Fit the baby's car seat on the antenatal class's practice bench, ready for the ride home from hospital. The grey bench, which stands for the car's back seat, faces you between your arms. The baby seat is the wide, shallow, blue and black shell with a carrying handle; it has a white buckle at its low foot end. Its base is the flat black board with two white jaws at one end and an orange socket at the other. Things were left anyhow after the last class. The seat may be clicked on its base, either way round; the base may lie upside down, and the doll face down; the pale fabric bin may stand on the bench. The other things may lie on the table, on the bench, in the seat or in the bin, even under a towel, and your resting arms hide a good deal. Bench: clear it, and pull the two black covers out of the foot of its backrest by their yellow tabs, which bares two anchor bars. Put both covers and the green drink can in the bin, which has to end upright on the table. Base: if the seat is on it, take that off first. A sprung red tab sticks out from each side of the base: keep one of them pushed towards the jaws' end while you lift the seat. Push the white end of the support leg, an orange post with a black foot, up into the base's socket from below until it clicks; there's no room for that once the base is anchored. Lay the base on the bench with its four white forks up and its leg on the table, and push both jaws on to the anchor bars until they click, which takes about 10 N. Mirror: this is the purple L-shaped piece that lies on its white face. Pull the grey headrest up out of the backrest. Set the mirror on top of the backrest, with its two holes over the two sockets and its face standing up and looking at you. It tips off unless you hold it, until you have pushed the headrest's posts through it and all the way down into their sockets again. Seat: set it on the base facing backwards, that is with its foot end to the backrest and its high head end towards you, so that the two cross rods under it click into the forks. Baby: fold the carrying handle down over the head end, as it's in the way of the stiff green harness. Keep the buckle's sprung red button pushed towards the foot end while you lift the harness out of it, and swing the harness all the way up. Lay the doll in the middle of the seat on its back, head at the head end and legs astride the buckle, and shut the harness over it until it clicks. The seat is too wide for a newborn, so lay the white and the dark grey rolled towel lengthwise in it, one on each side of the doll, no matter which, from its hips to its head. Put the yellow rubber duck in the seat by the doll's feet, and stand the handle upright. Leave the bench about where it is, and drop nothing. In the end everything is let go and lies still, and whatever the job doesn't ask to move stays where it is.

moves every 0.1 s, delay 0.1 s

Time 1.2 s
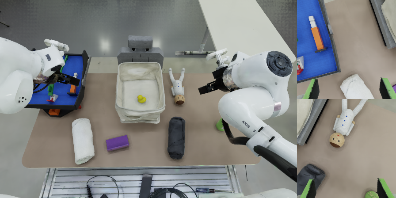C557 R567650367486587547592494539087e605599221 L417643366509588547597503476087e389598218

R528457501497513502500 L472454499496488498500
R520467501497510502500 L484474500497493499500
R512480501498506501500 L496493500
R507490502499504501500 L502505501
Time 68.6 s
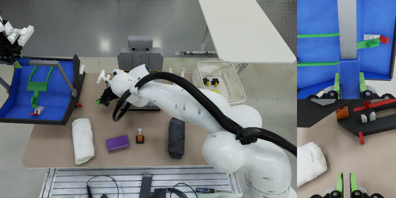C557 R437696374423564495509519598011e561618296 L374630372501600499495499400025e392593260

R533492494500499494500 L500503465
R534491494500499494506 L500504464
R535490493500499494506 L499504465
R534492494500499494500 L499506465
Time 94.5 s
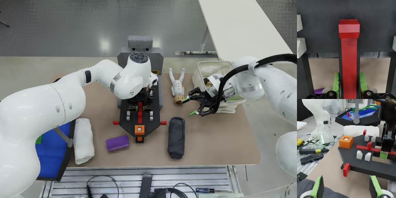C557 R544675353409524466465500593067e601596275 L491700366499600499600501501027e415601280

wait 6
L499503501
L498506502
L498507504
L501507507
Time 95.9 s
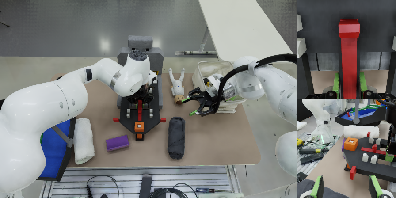C557 R544675353409524466465500593067e601596275 L491702372500600499600500501027e416603284

L501502514
L500502512
L500502510
L500502510
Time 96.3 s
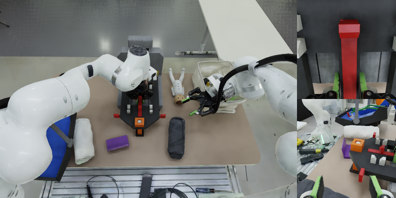C557 R544675353409524466465500593067e601596275 L491702377500600499600500500027e417605287

L500502508
L500502509
L500502511
L500502513
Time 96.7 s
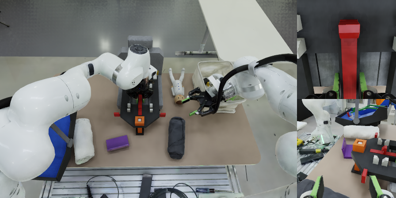C557 R544675353409524466465500593067e601596275 L491702379500600499600500500027e418607289

L499502510
L500502506
L500502506
L500502506
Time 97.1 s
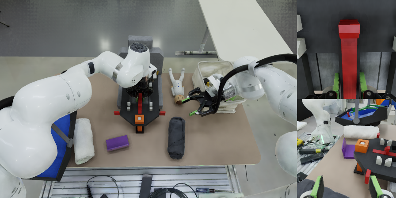C557 R544675353409524466465500593067e601596275 L491702380500600498600500500027e418607290

L500502506
L500502506
L500502506
L500502506
L500502506
L500502506
L500502506
L500502506
L500502506
L500502506
L500502503
L500502500
L500502497
L500502494
L500502496
L500502496
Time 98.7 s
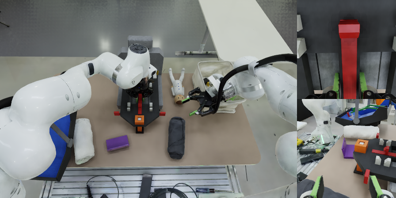C557 R544675353409524466465500593067e601596275 L491702380500600500600500500027e418607289

L500502496
L500502496
L500502496
L500502496
L500502496
L500502496
L500502496
L500502496
L500502496
L499502496
L500502496
L500502499499500501523
L500502502499500501523
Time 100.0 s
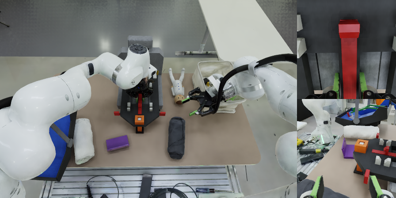C557 R544675353409524466465500593067e601596275 L491702380500600500600500500027e418607289

L500502502499500501523
L500502503500500500516
L499481502500500500507
L500457502
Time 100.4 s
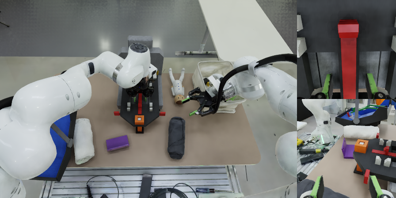C557 R544675353409524466465500593067e601596275 L491701380499600499600501500050e418607289

L497449492501504501500
L496463483502509502500
L494488474503513503500
L492496471503515504500
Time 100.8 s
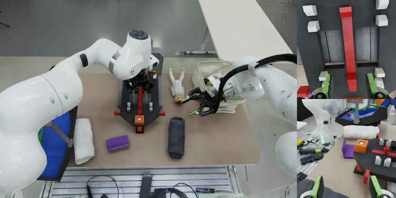C557 R544675353409524466465500593067e601596275 L490683375498600501600502491050e415602282

L490499468503516504495
L491500469503516503495
L490502469503516503494
L490504469503516503500
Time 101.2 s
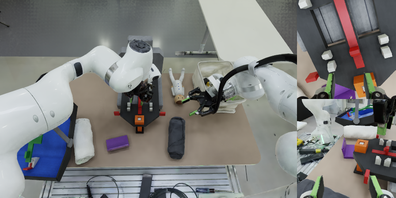C557 R544675353409524466465500593067e601596275 L487680361493600506594508468045e411597270

L490505468503516503485
L490506469503516502486
L488508470503516502488
L489510470502516502500
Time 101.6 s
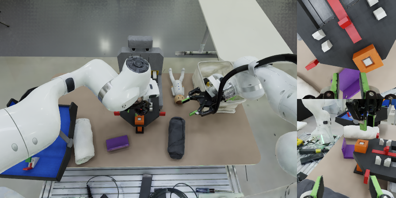C557 R544675353409524466465500593067e601596275 L483681348491599512583514447031e406593257

L489512469501516503500
L489513470501516502500
L488515472502516502500
L487517472501516502500
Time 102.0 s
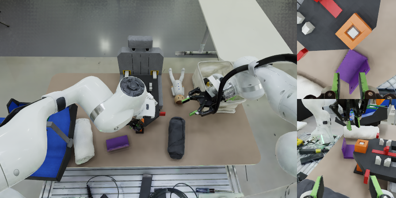C557 R544675353409524466465500593067e601596275 L479685335490598515568518429030e400592245

L487519473501516502500
L488519474501516501500
L492512486501509500500
L491512489500508500500
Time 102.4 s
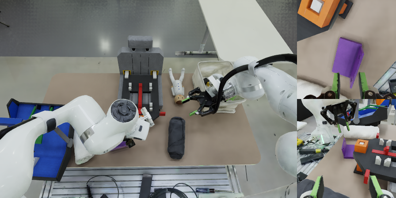C557 R544675353409524466465500593067e601596275 L474691323491598519550521416030e394593236

L492513491499510501500
L490517486500510501500
L494509492501506500500
L495506497500505500500
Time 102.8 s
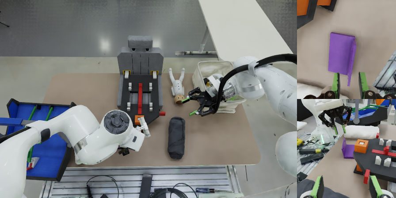C557 R544675353409524466465500593067e601596275 L470696319492598520539521410030e390594232

L494508499499506500500
L493510497500505500500
L495507496500504500500
L496505497500504501500
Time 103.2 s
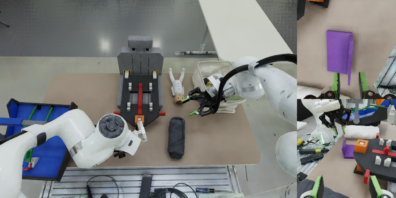C557 R544675353409524466465500593067e601596275 L468698317493598520532521408030e388594230

L496506499500504500500
L495507499500504500500
L495507498500504500500
L497504499
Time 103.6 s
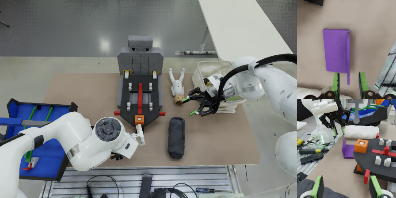C557 R544675353409524466465500593067e601596275 L466700316494598520527521406030e386595229

L500502501
hold
hold
hold
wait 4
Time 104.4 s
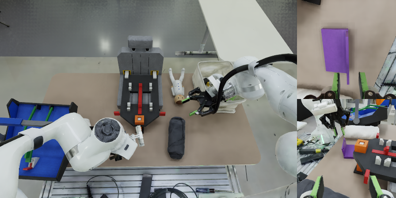C557 R544675353409524466465500593067e601596275 L466701316494598520526521406030e386595229

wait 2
L499512503
L498523506
L498531508
L498528508
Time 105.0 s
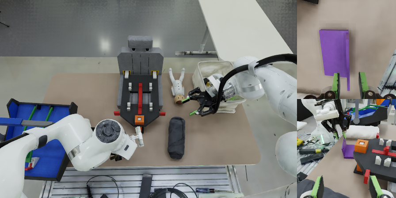C557 R544675353409524466465500593067e601596275 L465707317494598520525521406030e388594232

L499524506
L499524505
L500518504
L500513503
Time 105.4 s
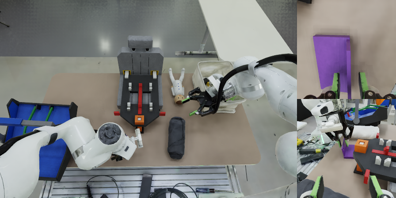C557 R544675353409524466465500593067e601596275 L464717320494598520525520405030e393593238

L500504502501500500470
L500502500501500500470
L500500500501500500472
L500499500500500500482
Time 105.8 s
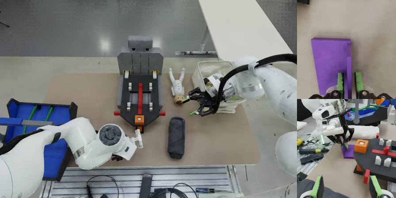C557 R544675353409524466465500593067e601596275 L464720320494598520525521406013e395592240

L500499500500500500492
L500499500500500500494
L500499500500500500494
L500499500500500500494
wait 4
L500486500
L500472500
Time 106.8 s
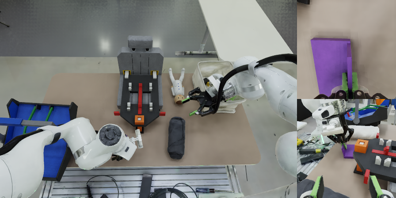C557 R544675353409524466465500593067e601596275 L464719320494598520525521406006e394592239

L499463499
L499466498
L500484499
L500496500
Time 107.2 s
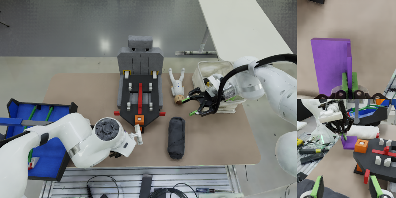C557 R544675353409524466465500593067e601596275 L464706320494598521525522406006e389594232

L500504500
L501502500
hold
hold
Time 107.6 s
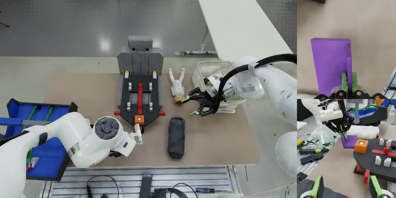C557 R544675353409524466465500593067e601596275 L464706320494598520525521406006e389594232

hold
R495492501505498493500 L501488501497493498494
R490484503510496487500 L501474501494485497494
R486476504512496483500 L501464501491482496494
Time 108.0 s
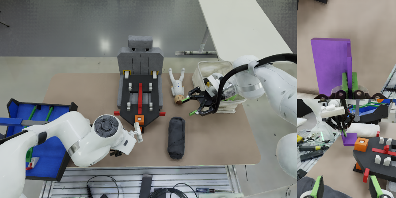C557 R543674353411530465463497593067e601596273 L464703320495598518533518407006e388594232

R487480504512497485500 L500466501492483496494
R491487505513497486494 L501470502492483496494
R489485505513496487494 L501470503492483496494
R488481504514496487494 L503468504492483496494
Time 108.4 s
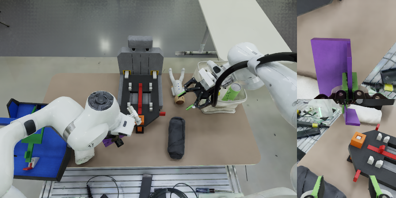C557 R538666355422555470456487589063e601593261 L465690321499600505557505418006e388594232

R489482504515497488500 L503470506492483496494
R490484505515497488500 L503471507492483497494
R490484504515496489500 L504470508492483496494
R490484505516496490500 L505470509492483496494
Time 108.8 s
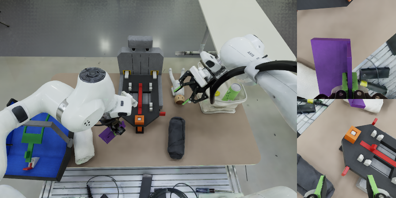C557 R533658356434573480448475582060e602593253 L466677324505600495576493436006e389593234

R490484505517497491500 L505471510492483496494
R490484504517497491494 L506472512491483496494
R489485503517496492494 L507472514492482496494
R490486504517496493482 L507473515492482496494
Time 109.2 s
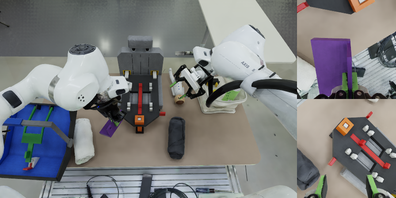C557 R528650358444583497440462570056e602593245 L468665329515598486589481459006e392592239

R490485505518496493487 L508473515492483496494
R491485504518496494489 L508475516491483495494
R490485504518496495500 L508476519492483496494
R491486504518495495500 L509478520492483496494
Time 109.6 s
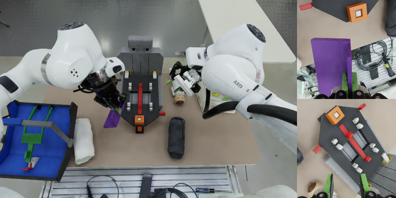C557 R524643359451586517432450554040e603594238 L471655336526595481595471487006e394592246

R490485504518495496500 L511477520492483496494
R489485504518495497500 L510479521492483495494
R491486505519495497500 L510480522492483496494
R491486504519495498500 L510481522492483496494
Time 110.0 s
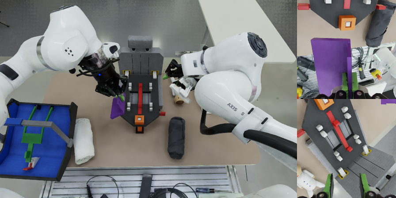C557 R519637361453581536426442533040e604595232 L475646345537590479593465515006e397592253

R490485503518495498500 L511482523492483496494
R491485504518495499500 L511484525492483495494
R490485505518495500500 L512485525492483495494
R490486504519494500500 L512486526493483495494
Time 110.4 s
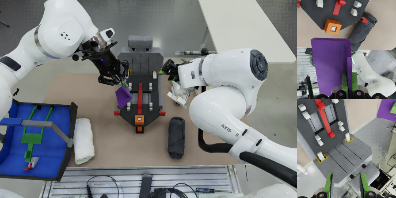C557 R515630363451569553423437510040e606596228 L479639356548585480583463542006e399593260

R490486503518494500500 L512487526493483496494
R490485503518494501500 L512488527492483496494
R490485504518493502500 L513489528492483495494
R494493503510495502500 L513491529493483495494
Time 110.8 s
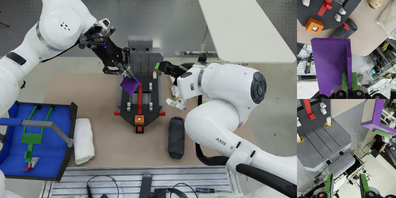C557 R511623364445552565424437485040e609597228 L484635367558580485566464566006e401594266

R498501502 L512491527493483495494
L511492524493484496494
Re507500506 L510495522494487496494
Re508500506 L508496518496490497494
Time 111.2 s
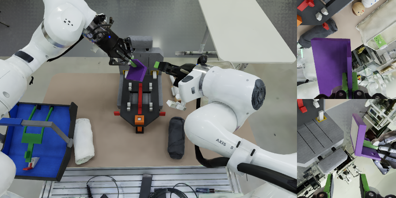C557 R510622364442547566425437479040e612596230 L488632379566575492546468583006e403596271

L505497509498494498494
L503497507498495499494
L504497507497494499494
L505497509498495498494
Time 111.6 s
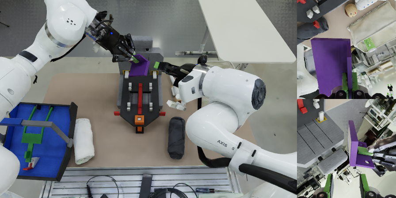C557 R510622364442547566425437480040e613596231 L490631384569573496536471588006e403596273

L505498508498496498494
L504498506498496499494
L503498506498496499494
Re505500504 L504497506498496499494
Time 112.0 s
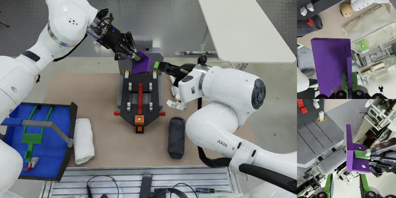C557 R510622364442547566425437480040e613596231 L491631387570571499530473591006e404597275

Re506500504 L503498506499497499494
L502498503
hold
hold
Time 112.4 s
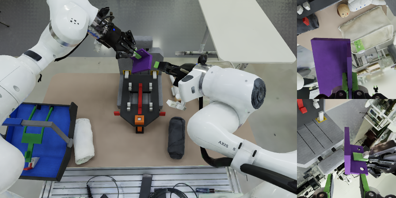C557 R510622364442547566425437480040e615596232 L492631389570571500526473593006e405597276

hold
hold
hold
hold
hold
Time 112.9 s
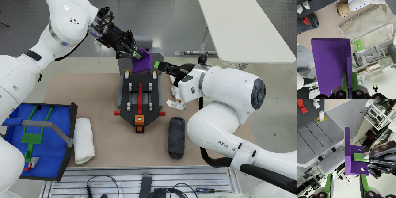C557 R510622364442547566425437480040e614596232 L492630389571571500526473593006e405597276

hold
R493505508500501500500
R486510516
R482512521
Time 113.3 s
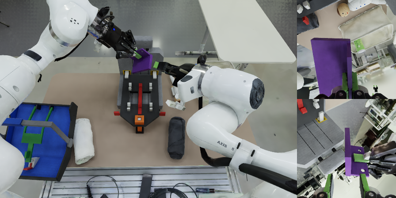C557 R509624365442548566425437480040e613596234 L492630389571571500526473593006e404597276

R485509520500501500500
R490505512
R492505509
R493505509
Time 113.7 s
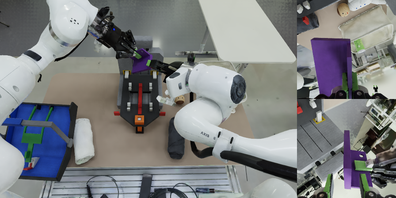C557 R503628372443548567425437481040e607594241 L492630389571571500526473593006e404597276

R494504509
R494503507
R495502505
R495503505
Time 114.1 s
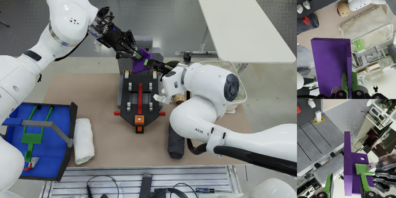C557 R501630375443548567425437481040e605593244 L492630389571571500526473593006e404597276

R496503506
R495503507
R497501505
R498500502500500500460
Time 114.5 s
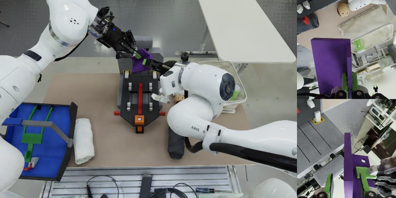C557 R500631376443548567425437481040e603593247 L492630389571571500526473593006e404597276

R500499500500500500460
R500500500500500500462
R500500500500500500472
R500500500500500500482
